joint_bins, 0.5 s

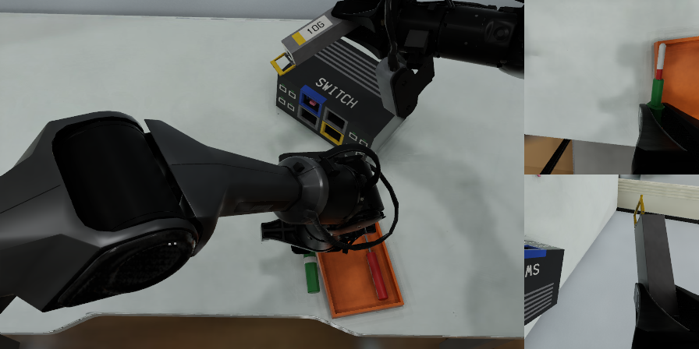R joints 3 119 -64 -72 -54 -62, 463 -110 266, 50 81 -32, 3 35 94, 24. L joints -62 144 -94 19 45 -80, 248 -73 61, 15 7 -99, 8 -99 -6, 15. Camera 1 0 707, 48 -1 -88, 0 -100 1

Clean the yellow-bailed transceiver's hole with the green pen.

135 129 140 119 128 132 0 132 89 203 173 98 129 0
